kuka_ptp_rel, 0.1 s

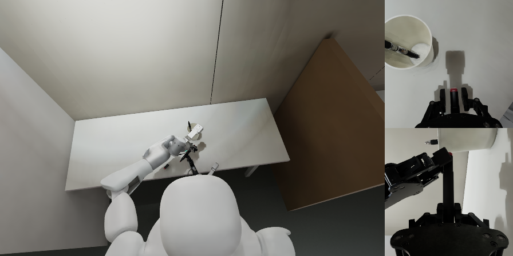R joints 3 -2 -29 -70 92 -10 21, 486 28 91, 93 36 0, 0 0 -100, 15. L joints -73 16 88 -70 -85 48 14, 543 -13 104, 36 -35 -86, -69 -72 0, 26. Camera 47 24 1247, 48 -3 -88, -8 -100 0

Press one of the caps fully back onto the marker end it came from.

R: GRIP(0.0)
L: PTP_REL {A1 -0.01, A2 -0.05, A3 -0.03, A4 0.00, A5 -0.04, A6 0.05, A7 0.13}
L: GRIP(30.4)
